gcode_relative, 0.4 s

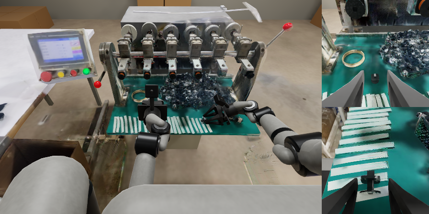R 552 -158 22, 0 85 -53, 100 1 1, 39. L 525 87 166, 98 0 -22, 0 -100 0, 30. Base. Camera 63 58 600, 70 0 -71, 0 -100 0

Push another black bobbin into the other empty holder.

T1 G91 G1 X-2.7 Y0.4 Z-2.7 A0.1 B0.3 C0.0 S24.0
T2 G91 G1 X0.0 Y0.0 Z0.0 A0.0 B0.0 C0.0 S29.6
